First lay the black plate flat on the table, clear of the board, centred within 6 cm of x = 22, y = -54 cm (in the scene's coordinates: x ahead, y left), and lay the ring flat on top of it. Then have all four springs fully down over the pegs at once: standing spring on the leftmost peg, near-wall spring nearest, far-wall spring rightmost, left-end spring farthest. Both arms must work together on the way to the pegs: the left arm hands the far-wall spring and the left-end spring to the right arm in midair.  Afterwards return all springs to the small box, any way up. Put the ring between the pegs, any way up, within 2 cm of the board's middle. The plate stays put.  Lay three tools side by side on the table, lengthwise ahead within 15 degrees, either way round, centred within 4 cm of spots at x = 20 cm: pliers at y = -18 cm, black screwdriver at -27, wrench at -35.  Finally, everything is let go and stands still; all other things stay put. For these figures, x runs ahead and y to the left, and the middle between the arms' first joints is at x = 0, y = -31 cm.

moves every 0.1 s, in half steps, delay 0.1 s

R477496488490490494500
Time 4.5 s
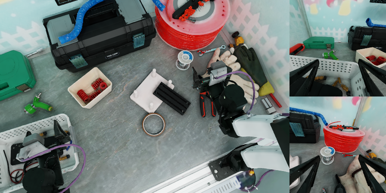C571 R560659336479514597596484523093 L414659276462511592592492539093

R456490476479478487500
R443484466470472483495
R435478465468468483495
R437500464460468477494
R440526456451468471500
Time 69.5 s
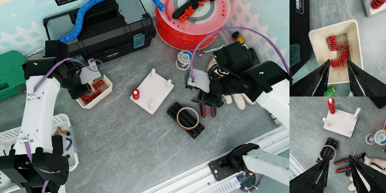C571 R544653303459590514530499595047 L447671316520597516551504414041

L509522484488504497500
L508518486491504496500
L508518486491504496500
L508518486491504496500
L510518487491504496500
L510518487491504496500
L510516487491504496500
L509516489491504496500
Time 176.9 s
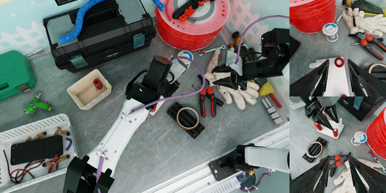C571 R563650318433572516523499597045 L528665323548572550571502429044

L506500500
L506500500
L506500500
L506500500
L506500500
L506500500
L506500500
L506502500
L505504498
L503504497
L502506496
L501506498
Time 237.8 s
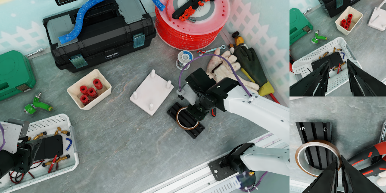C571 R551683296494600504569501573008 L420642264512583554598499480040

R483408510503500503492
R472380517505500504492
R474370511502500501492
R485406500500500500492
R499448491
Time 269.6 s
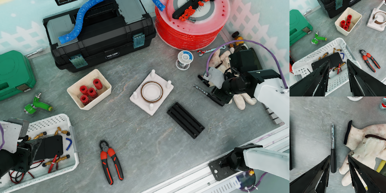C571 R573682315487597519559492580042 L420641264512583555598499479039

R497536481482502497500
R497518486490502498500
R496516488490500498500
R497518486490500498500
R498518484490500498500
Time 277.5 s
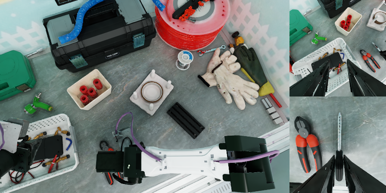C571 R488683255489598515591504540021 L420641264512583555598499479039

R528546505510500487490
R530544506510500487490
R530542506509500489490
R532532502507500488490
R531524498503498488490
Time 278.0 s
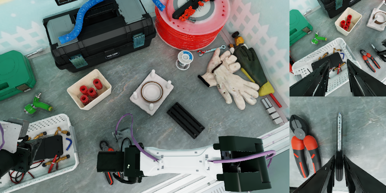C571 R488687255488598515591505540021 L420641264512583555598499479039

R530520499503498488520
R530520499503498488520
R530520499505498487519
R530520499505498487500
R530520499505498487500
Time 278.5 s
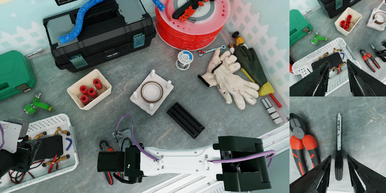C571 R488687254488598514591505540039 L420641264512583555598499479039

R530520501505500487500
R530520501505500487500
R530520501505500487500
R532520502505498487500
R530520501505498487500
R530518501505498487500
R530518501505500487500
R530520501505500487500
R530518501505500487500
R530518501505498487500
R530518501505498487500
R530518501505498487500
R530518501505500487500
R530518501505500487500
R530518501505500489500
R527518502505498489500
R527518502505500489500
R524516504506500490500
R523514503506500490500
R523514503506500491500
R523514503506500491500
R523514503506500491500
R524514504505500489500
R524514504506500490500
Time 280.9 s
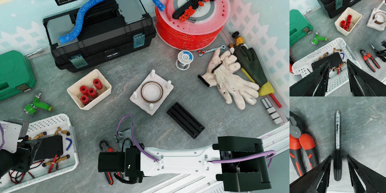C571 R489687254489598514591504541039 L420641264512583555598499479039

R521512502506500491500
R518512503505500493500
R518510503503500493500
R516510504503500493500
R516510504503500493500
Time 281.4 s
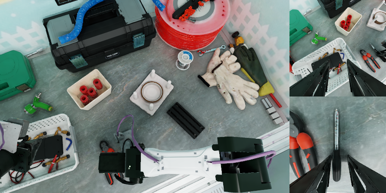C571 R489688254490598515591503541039 L420641264512583555598499479039

R516510504503500493500
R516510504503500493500
R516510504503500493500
R516510504503500493500
R516508504503500493500
R514508503502500494500
R514508503502500494500
R513508501
R513508501
R513508501
R513508501
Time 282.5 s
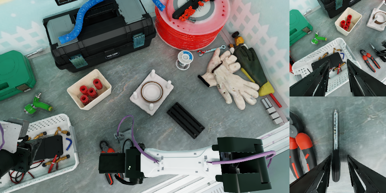C571 R490688254490598516591502541039 L420641264512583555598499479039

R513508501
R513508501
R511508500
R511508500
R511508500
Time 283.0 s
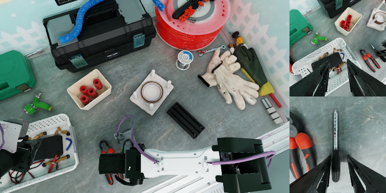C571 R490688254490598517591502541039 L420641264512583555598499479039

R511508500
R512488503
R513468505498502495500
R517422507
R511376509497502501500
R519370527501514513500
R523376544505526530500
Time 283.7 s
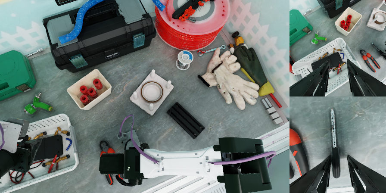C571 R496683255500598517591492541040 L420641264512583555598499479039

R527400550505530535500
R542426556507536531500
R540442555507536531500
R540448555508538533500
R537442558508538538500
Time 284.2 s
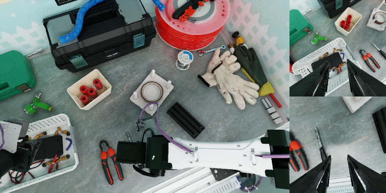C571 R510673263497598521597498523040 L420641264512583555598499479039

R532438560511538541500
R528440559511536541500
R534450559510534539500
R538454561511532537500
R542458562512532535500
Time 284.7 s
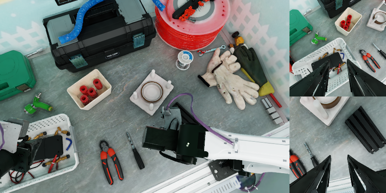C571 R525669273492596527600508502040 L420641264512583555598499479039

R519458549511524532500
R517462548508520533500
R523466550505520535500
R533470552503520534500
R533464557505518535500
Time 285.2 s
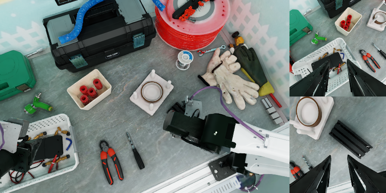C571 R538668281490595531597516484040 L420641264512583555598499479039

R524464562509516536500
R524466568512516533500
R506468554512508529500
R503464562514508529500
R504462571516508530500
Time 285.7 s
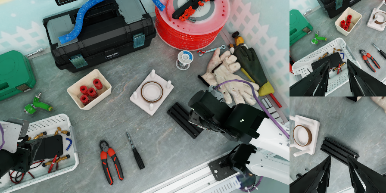C571 R549668289487593533592523470040 L420641264512583555598499479039

R518464587517514533500
R504462571518508529500
R500464574518504529500
R500464580519504527500
R515468597518512529500
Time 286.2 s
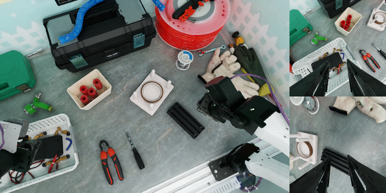C571 R558669299485592535585530457040 L420641264512583555598499479039

R507470583519508523500
R499460586522506524500
R497446596529506525500
R508438613533512526500
R507434611533510524500
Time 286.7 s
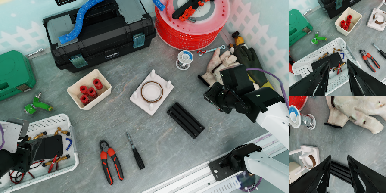C571 R566672308485592536576534444040 L420641264512583555598499479039

R498428622537512526495
R493424633539514527495
R499428646539520527500
R494428625536516523500
R489426606537510521500
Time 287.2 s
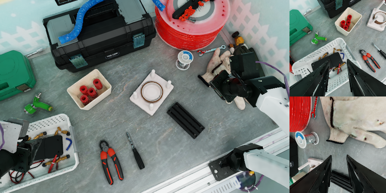C571 R570673322485590540566539436036 L420641264512583555598499479039

R489426612538514518485
R492430631537522515485
R498436653538530513491
R498432631536524512500
R500426610539520511500
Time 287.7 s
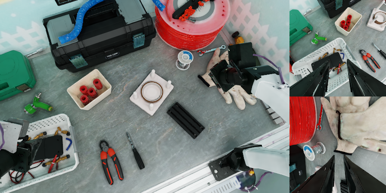C571 R570674333487589544557543430021 L420641264512583555598499479039

R488424614538520513487
R475428630539524516487
R463434649537526520492
R466434625536520517500
R470426600534514516500
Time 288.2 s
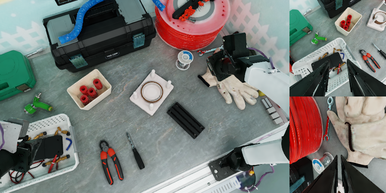C571 R569676345490587548546547425008 L420641264512583555598499479039

R473430603535514514491
R471438618533516515491
R468450627531516515500
R469462608523510512500
R475462589520506508500
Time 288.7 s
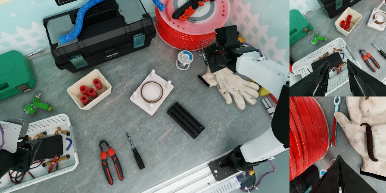C571 R567679355492587549538548421000 L420641264512583555598499479039

R478458575517504507500
R481458568517502507500
R480460559515500506500
R481462551515500506500
R483462547516498504500
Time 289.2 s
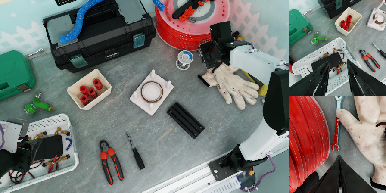C571 R566683359494589546537545418000 L420641264512583555598499479039

R483460547517498505500
R480450550520496508500
R475442550523494512500
R475438550525494512500
R475438550523494512500
